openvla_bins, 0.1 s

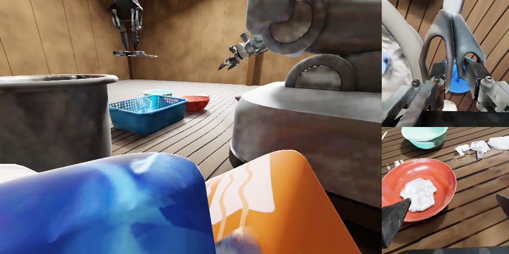R 214 -382 1150, -56 34 75, 73 -23 65, 101. L -183 -239 534, 2 91 42, 100 1 -6, 22. Camera 330, 0 -94 -35

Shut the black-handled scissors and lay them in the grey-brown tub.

128 128 128 128 128 128 255 121 118 121 128 119 126 29
